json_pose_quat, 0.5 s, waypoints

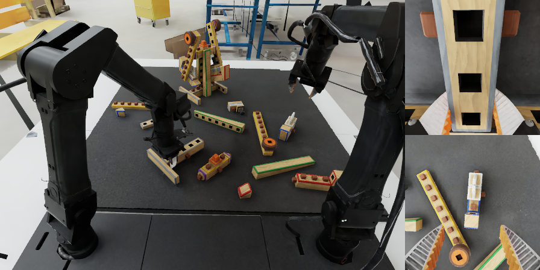R 420 -310 213, 34 -11 -93, -47 -88 -7, 56. L 272 122 32, 1 -1 -100, -74 -68 0, 31. Camera -218 11 557, 77 0 -64, 1 -100 1
{"right": {"position": [0.420, -0.310, 0.213], "rotation": [0.011, 0.952, -0.245, 0.184], "gripper": 0.056}, "left": {"position": [0.272, 0.122, 0.032], "rotation": [0.001, 0.915, -0.403, 0.006], "gripper": 0.031}}

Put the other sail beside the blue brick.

{"right": {"position": [0.420, -0.290, 0.153], "rotation": [0.070, 0.918, -0.252, 0.299]}, "left": {"position": [0.272, 0.122, 0.042], "rotation": [0.000, 0.915, -0.404, 0.002], "gripper": 0.063}}
